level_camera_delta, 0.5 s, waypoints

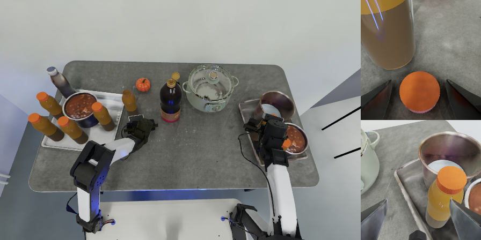R 388 726 363, 27 58 77, 94 0 -33, 70. L -156 939 461, -15 62 77, 98 0 19, 61. Camera 949, 5 89 45, 100 -5 0

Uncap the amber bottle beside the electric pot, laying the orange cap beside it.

R548484494494504501499 L509451459499500501501
